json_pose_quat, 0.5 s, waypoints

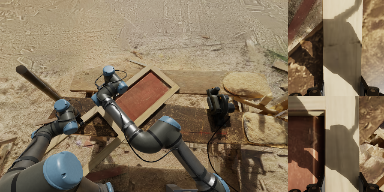R 720 212 20, -13 13 -98, 72 69 0, 50. L 519 427 14, -3 4 -100, 72 69 1, 51. Camera 224 -39 1081, 43 0 -90, -1 -100 0
{"right": {"position": [0.720, 0.212, 0.020], "rotation": [0.086, -0.392, -0.915, -0.034], "gripper": 0.050}, "left": {"position": [0.519, 0.427, 0.014], "rotation": [0.024, -0.392, -0.920, -0.013], "gripper": 0.051}}

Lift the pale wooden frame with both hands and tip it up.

{"right": {"position": [0.721, 0.213, 0.020], "rotation": [0.084, -0.392, -0.916, -0.032], "gripper": 0.011}, "left": {"position": [0.519, 0.428, 0.014], "rotation": [0.022, -0.393, -0.919, -0.015], "gripper": 0.011}}
